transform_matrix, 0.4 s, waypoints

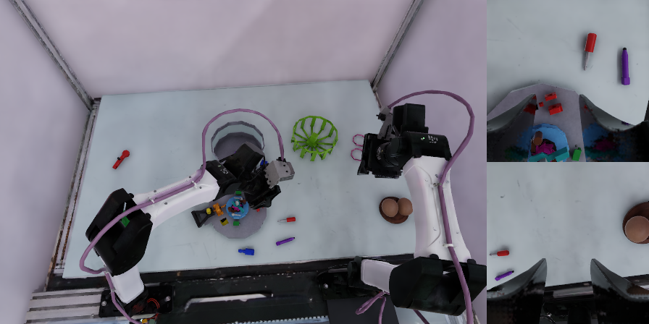R 261 -350 206, 44 -3 -90, -22 -97 -7, 40. L 251 -77 102, 6 -68 -73, -98 -17 7, 41. Camera -91 5 923, 49 -2 -87, -7 -100 -1
right matrix: 0.873 -0.219 0.435 0.261 -0.229 -0.973 -0.030 -0.350 0.430 -0.073 -0.900 0.206; gripper: 0.040
left matrix: 0.171 -0.983 0.061 0.251 -0.714 -0.166 -0.680 -0.077 0.679 0.073 -0.730 0.102; gripper: 0.041

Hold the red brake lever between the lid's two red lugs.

right matrix: 0.954 -0.187 0.235 0.307 -0.273 -0.867 0.417 -0.184 0.126 -0.462 -0.878 0.206; gripper: 0.047
left matrix: 0.388 -0.908 0.159 0.312 -0.733 -0.408 -0.544 0.086 0.559 0.095 -0.824 0.127; gripper: 0.042
